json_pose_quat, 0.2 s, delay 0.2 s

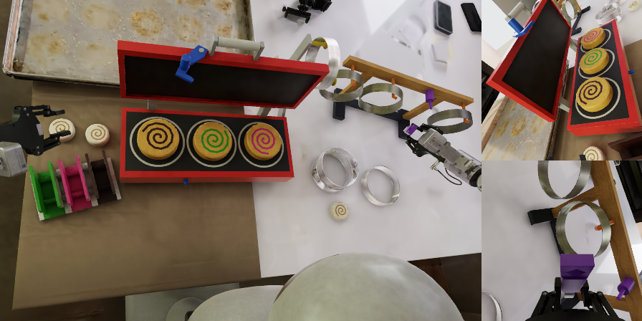R 443 -545 186, 78 9 -61, 58 -46 67, 26. L 439 339 211, 49 -74 -47, -80 -17 -57, 34. Camera 153 203 864, 29 -31 -91, -11 -95 29
{"right": {"position": [0.443, -0.545, 0.186], "rotation": [0.191, 0.757, 0.484, 0.396], "gripper": 0.026}, "left": {"position": [0.439, 0.339, 0.211], "rotation": [0.074, 0.568, -0.641, 0.511], "gripper": 0.034}}

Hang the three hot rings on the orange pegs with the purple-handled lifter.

{"right": {"position": [0.423, -0.552, 0.160], "rotation": [0.130, 0.823, 0.400, 0.382], "gripper": 0.000}, "left": {"position": [0.439, 0.339, 0.212]}}
